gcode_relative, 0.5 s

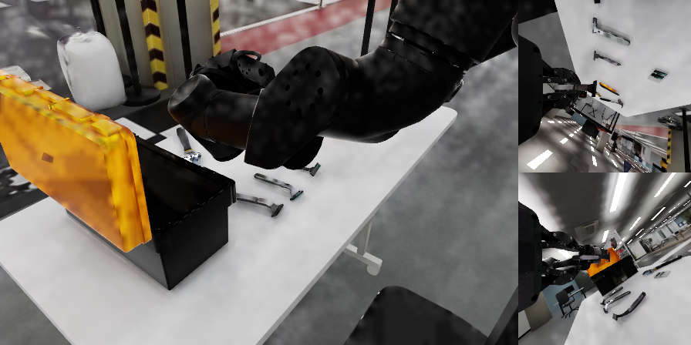R 315 -60 195, 39 92 10, -43 28 -86, 34. L 386 18 193, -2 -86 -52, 48 -46 74, 14. Camera -36 663 544, 51 -65 -57, -79 -62 0

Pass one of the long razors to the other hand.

T1 G91 G1 X17.4 Y30.7 Z4.4 A1.2 B-0.4 C-0.1 S29.2
T2 G91 G1 X0.0 Y0.0 Z0.0 A0.0 B0.0 C0.0 S0.0
